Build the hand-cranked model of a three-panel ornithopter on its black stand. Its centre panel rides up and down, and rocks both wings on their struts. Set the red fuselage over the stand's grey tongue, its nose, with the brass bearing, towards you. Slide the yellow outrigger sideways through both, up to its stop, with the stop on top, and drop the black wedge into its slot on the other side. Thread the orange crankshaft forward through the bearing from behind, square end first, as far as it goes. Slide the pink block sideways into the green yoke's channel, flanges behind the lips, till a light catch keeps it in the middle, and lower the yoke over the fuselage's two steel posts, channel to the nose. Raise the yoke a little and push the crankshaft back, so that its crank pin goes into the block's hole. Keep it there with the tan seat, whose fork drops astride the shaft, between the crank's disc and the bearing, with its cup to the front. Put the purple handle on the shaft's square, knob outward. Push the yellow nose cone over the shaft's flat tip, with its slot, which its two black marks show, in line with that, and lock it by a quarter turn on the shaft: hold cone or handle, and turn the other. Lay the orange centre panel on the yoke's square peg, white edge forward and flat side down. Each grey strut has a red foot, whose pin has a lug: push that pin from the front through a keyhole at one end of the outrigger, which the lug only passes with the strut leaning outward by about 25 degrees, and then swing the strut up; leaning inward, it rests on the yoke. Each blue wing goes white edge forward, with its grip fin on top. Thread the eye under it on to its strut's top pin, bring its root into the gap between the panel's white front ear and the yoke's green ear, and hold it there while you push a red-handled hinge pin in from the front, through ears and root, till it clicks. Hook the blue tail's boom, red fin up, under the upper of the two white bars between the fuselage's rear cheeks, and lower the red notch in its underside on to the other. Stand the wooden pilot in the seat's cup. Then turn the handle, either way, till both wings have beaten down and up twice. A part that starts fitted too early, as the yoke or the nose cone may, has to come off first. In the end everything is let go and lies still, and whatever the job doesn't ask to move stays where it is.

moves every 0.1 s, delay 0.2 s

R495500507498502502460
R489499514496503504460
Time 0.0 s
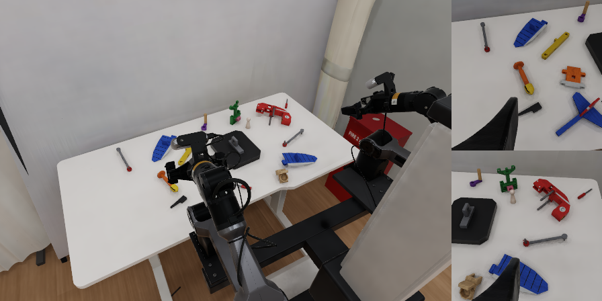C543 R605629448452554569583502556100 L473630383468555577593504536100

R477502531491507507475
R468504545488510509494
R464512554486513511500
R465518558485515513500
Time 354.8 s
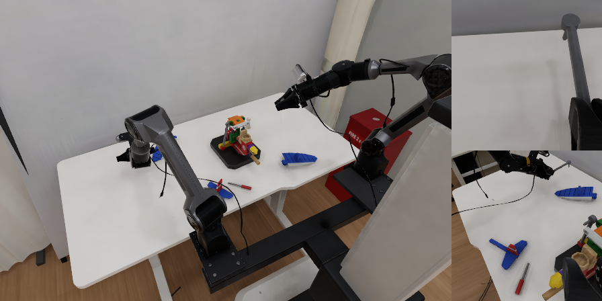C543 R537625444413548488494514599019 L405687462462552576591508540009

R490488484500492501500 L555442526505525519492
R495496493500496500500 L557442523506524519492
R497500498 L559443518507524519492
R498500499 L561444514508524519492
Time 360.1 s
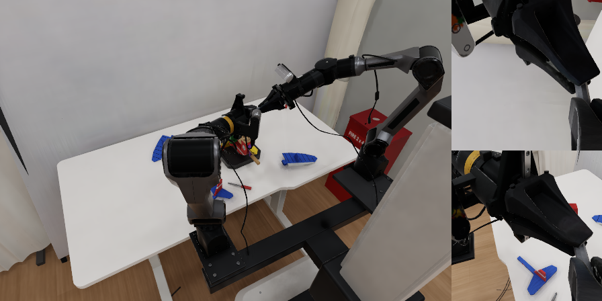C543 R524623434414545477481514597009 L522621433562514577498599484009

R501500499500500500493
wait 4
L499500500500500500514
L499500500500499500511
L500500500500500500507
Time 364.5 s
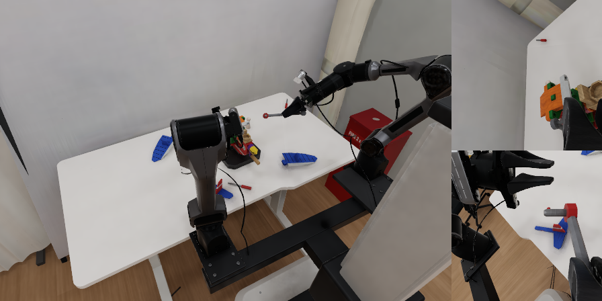C543 R545635441420554475520565574009 L506643441551535579538573443019

R497521525474516487493 L508537511476487483500
R498522525475516488493 L517532507476487482500
R499523524475516488493 L523529502476487482500
R500523523475516488493 L525528500476487483500
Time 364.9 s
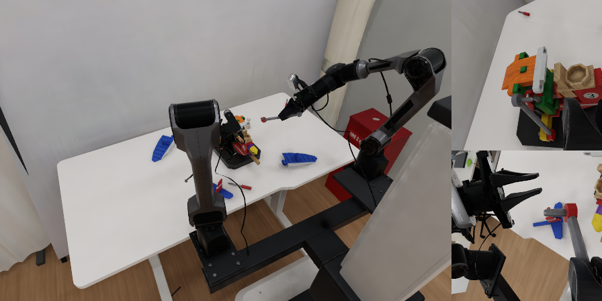C543 R544643448423558473542578546009 L507656444547547575559546434019

R501523523475516488493 L520523499481489487500
R502523522475516488493 L515517499486492491500
R503524522475516488493 L509510500492495496500
R504524521474516488493 L505506501496498499500
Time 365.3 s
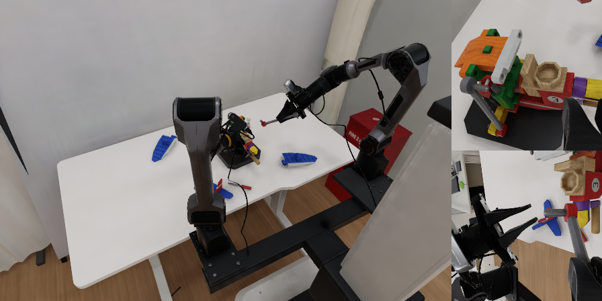C543 R545651455425559470559580512009 L514663443546555570573521435019

R505525520474516488493 L502504502
R506525519475516488493 L501503502
R507525518475516488493 L501503502
R507525518475516488493 L501503502
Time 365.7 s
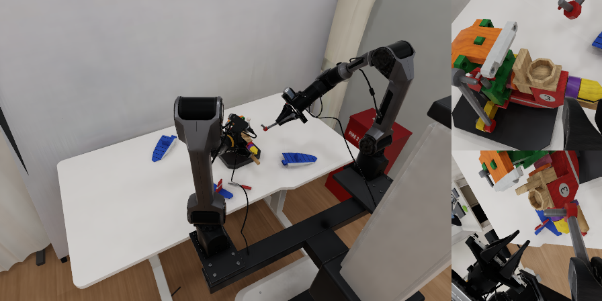C543 R547659461427560467568569477009 L515663443546556569574518436019

R508525517474517489493 L501502502
R509526516474517489493 L501501501
R506526517474517489493
R501525518474516489493
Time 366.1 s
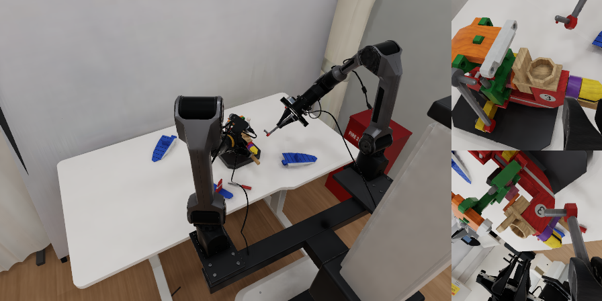C543 R550667466428559464568549446009 L515664443545557568574518436019

R483524522474516489493
R467523526474516488493
R454522526476515489493
R447520523478514490493
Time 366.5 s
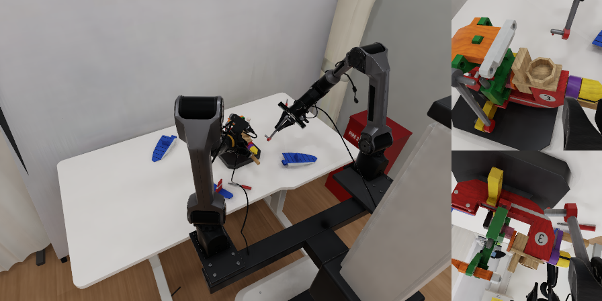C543 R546675473429558461560522423009 L515664443545557568574518435019

R459515517484510493493
R472510513490507495493
R486506508496504498493
R493504505498502499493
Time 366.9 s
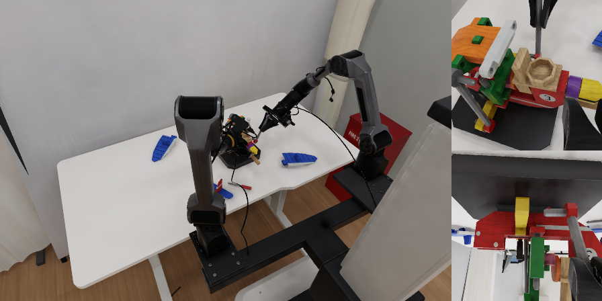C543 R532681478429556458551500414009 L515664443545557568574518435019

R497504503
R498503504
R498503503
R498503503
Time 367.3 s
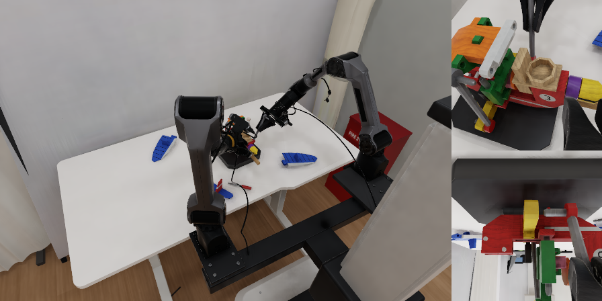C543 R531681479429556458550499413009 L515664443545557568574518435019

R499502502
R499501502
hold
hold
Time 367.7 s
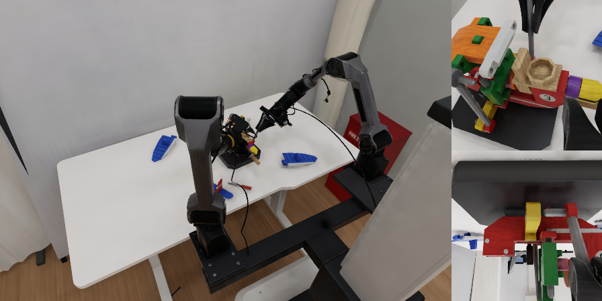C543 R531682480429556458550498413009 L515664443545557568574518435019

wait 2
R500500499
R500499498499501500493
hold
R500500498
R500500499
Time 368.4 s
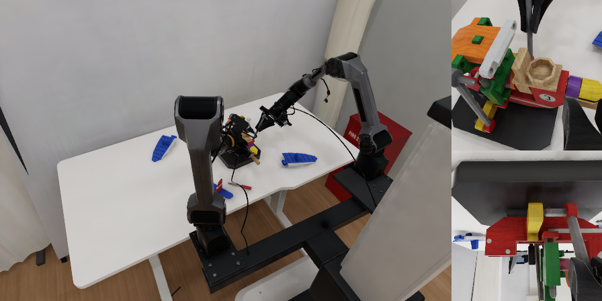C543 R530681480428556458549498413009 L515664443545557568574518435019

R499500501
R498500502
R498500502
R499500501
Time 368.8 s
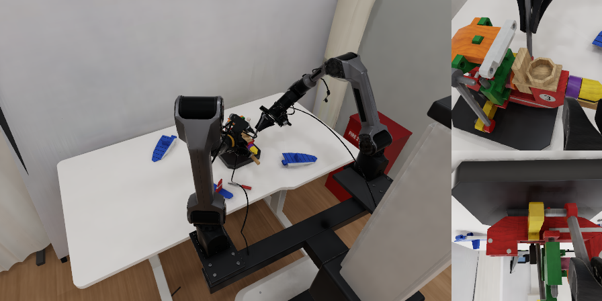C543 R530682480428556459548498413009 L515664443545557568574518435019

R499500501
R499499502
R500499504
R500499504
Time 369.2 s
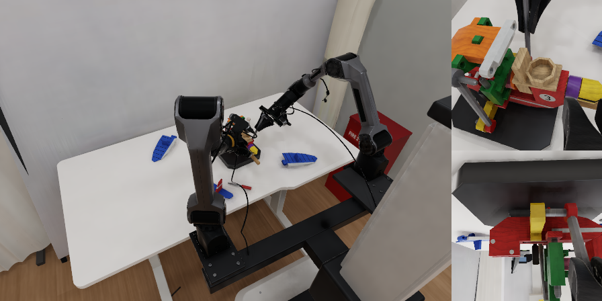C543 R530682481428556459548497412009 L515664443545557568574518435019

R500500502
R500500502
hold
R500500503
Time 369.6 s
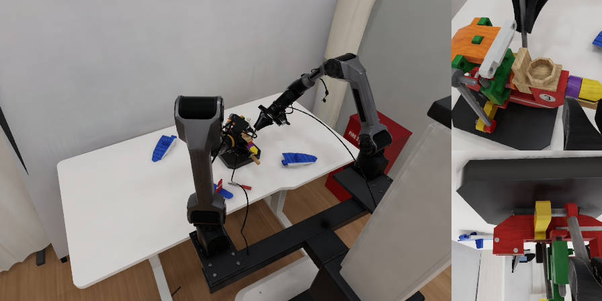C543 R529681482428556459548498412009 L515664443545557568574518435019

R499500505
R500500503
hold
R502500499
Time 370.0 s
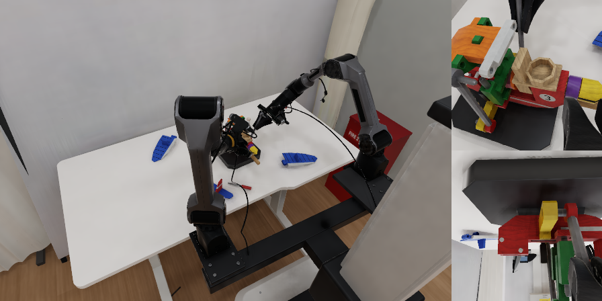C543 R528681484428556459548498412009 L515664443545557568574518435019

R502500499
R502500499
R502500499
hold
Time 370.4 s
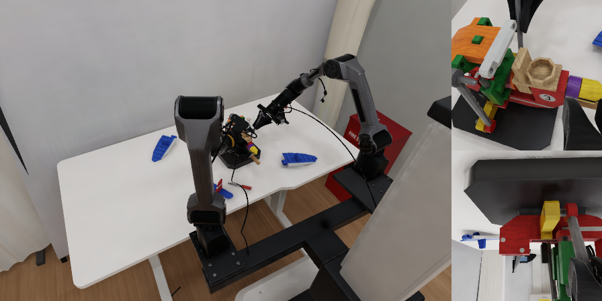C543 R528681483428556459549498413009 L515664443545557568574518435019

hold
hold
hold
hold
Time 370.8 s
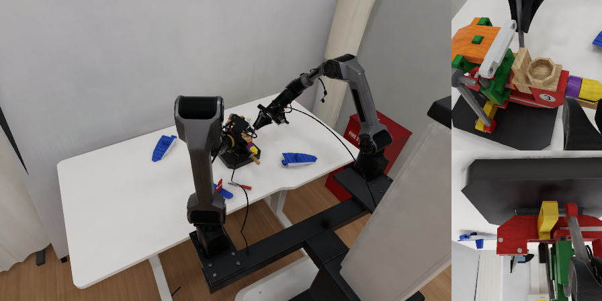C543 R528681483428556458549497413009 L515664443545557568574518435019

R499500503
R497500506
R497500505
R497500506
R496500507
R497500506
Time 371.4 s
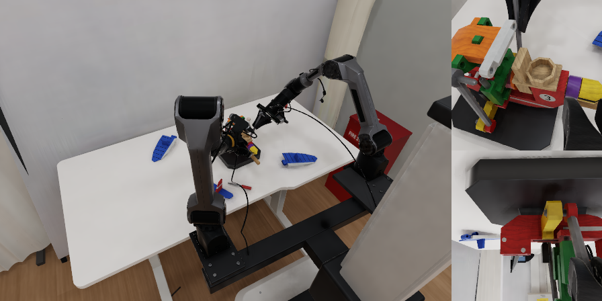C543 R528681484429556458549497413009 L515664443545557568574518435019

R498500503
hold
hold
hold
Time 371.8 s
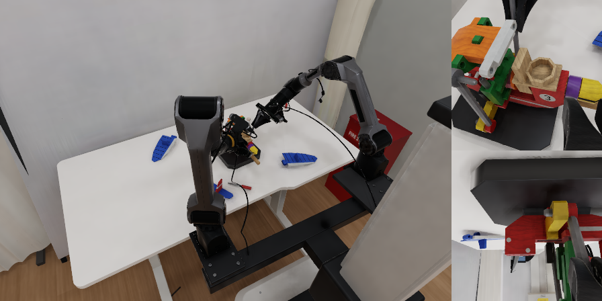C543 R527681486429556457550497413009 L515664443545557568574518435019

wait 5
R497500498503501496493
R494499496506501493493
R492498495509501488493
R492498495511501484493
R491498495512501482493
R491498495512501481493
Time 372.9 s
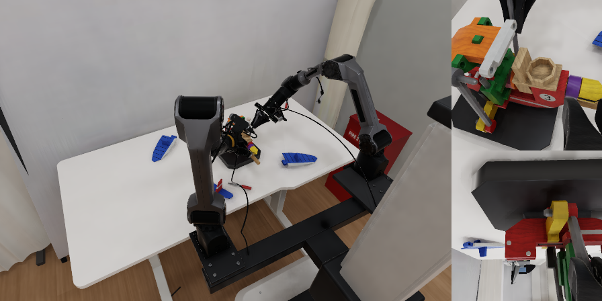C543 R525681485435566462549497413009 L515664443545557568574518435019

R491499495512501482493
R492499496510501484493
R494500497509501488493
R495500497508500488493
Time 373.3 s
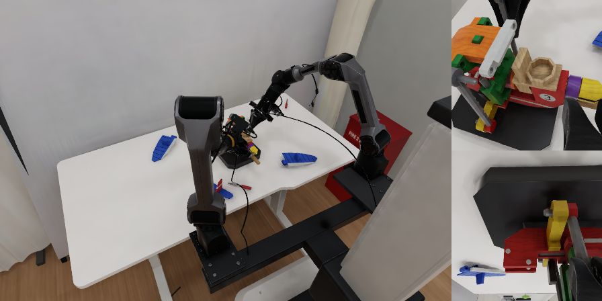C543 R523681483450582470549498413009 L515664443545557568574518435019

R494500496508500488493
R495499497507500489493
R496500498506500492493
R498500498504500495493
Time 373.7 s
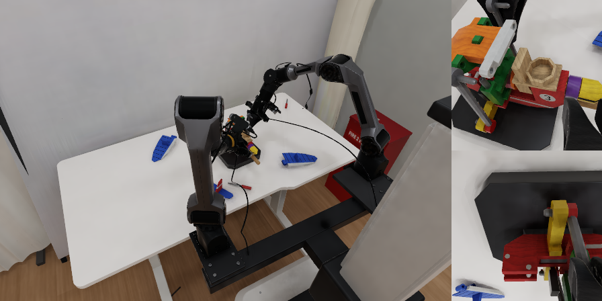C543 R521681482462590477548498412009 L515664443545557568574518435019

R499500499502500498493
hold
hold
hold
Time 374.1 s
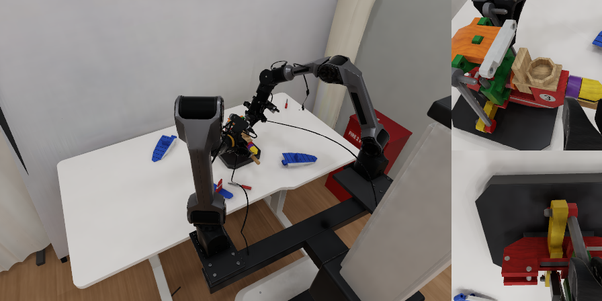C543 R520681482465591480548499412009 L515664443545557568574518435019

hold
hold
R501500500500500500514
R501500500500500500509
R501500500499500500505
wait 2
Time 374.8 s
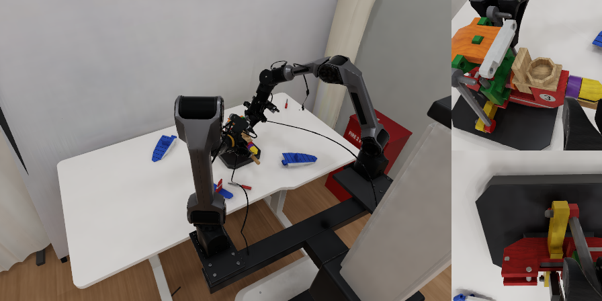C543 R521681482465592480548499412018 L515664443545557568574518435019

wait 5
R502496501 L493497503499496499507
R504491502 L487494507498492498507
R509484505501498501500 L472485512496483495500
R513476508503495502500 L459475516496476493500
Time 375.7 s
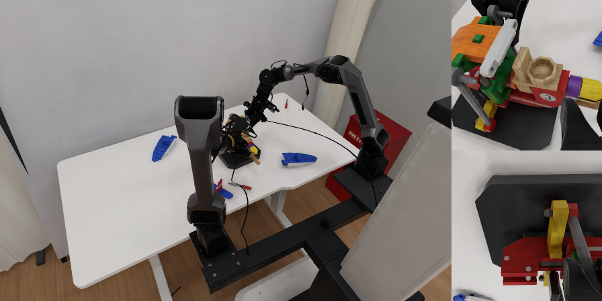C543 R521681482466592479548498412018 L515664444544558568576516437025

R518477512508488506500 L448468516497471492500
R522482513511481508500 L445466514498469491500
R525489514514476509500 L445472514497469491500
R525493514515474510500 L446478515496470491500
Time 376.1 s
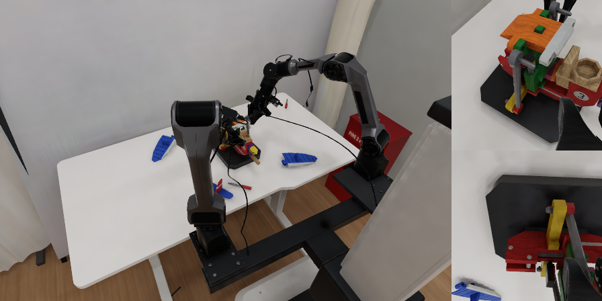C543 R526674485463591480557505418018 L500656450527558577592507462025

R525494514517474510500 L450494521492471491500
R525494514518474510500 L453506526490471490500
R526494514519474510500 L455520529488471491500
R526495514519474509500 L455528528487470491500
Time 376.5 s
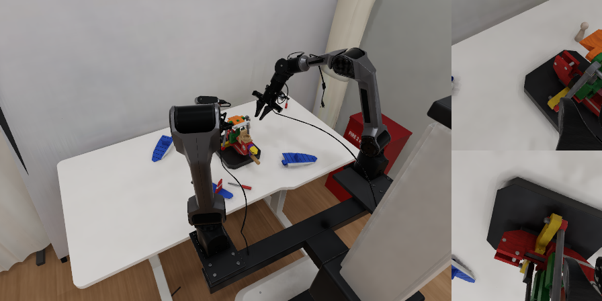C543 R534672489459590483577524441018 L484652457507562578600495495025

R526495513520475509500 L453531526488469491500
R526495512521475508500 L452531524490468492500
R527495511522476507500 L452532522493467493500
R527495511523476506500 L450532520494466495500
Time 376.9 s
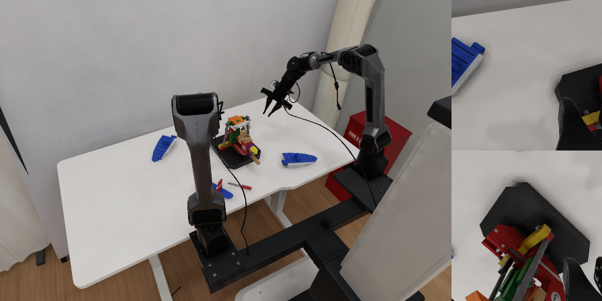C543 R543670494454588487586541471018 L470662467490573568595486529025

R528496510524476505500 L449532518496466497500
R529497509524476504500 L449531516496467498500
R528496507524477503500 L449531511498466499500
R527496505525478503500 L450531509499466499500
